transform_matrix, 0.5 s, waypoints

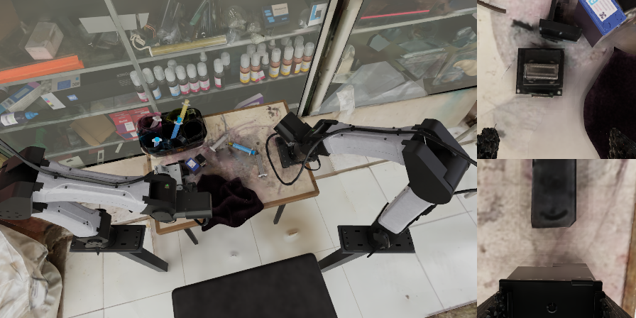R 253 -159 42, 32 9 -94, 26 -97 -1, 52. L 110 181 80, 53 8 -85, 22 -97 5, 72. Camera -182 1 837, 48 1 -88, 0 -100 -1
right matrix: 0.912 0.258 0.318 0.253 0.240 -0.966 0.095 -0.159 0.332 -0.010 -0.943 0.042; gripper: 0.052
left matrix: 0.820 0.222 0.527 0.110 0.215 -0.974 0.075 0.181 0.530 0.052 -0.846 0.080; gripper: 0.072

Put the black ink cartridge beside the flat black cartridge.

right matrix: 0.912 0.242 0.331 0.257 0.226 -0.970 0.087 -0.159 0.342 -0.005 -0.940 0.040; gripper: 0.046
left matrix: 0.802 0.220 0.555 0.118 0.181 -0.975 0.125 0.191 0.569 0.001 -0.823 0.080; gripper: 0.071
